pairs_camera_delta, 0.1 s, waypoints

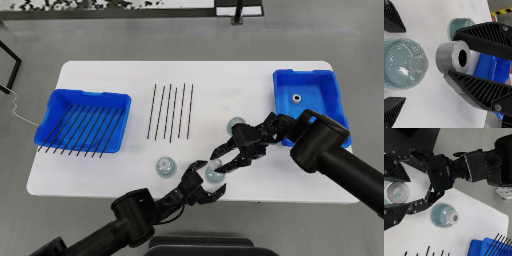R 78 113 744, -65 49 58, -30 -87 39, 34. L 89 160 842, 70 -30 65, 62 71 -33, 94. Camera 856, -3 -39 -92

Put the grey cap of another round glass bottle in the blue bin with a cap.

R: position x=+40 y=-46 z=-2 rotation rx=+0.3 ry=+4.1 rz=+8.2 grip=-13 | L: position x=+0 y=-5 z=-5 rotation rx=+0.8 ry=+0.3 rz=-0.3 grip=+9
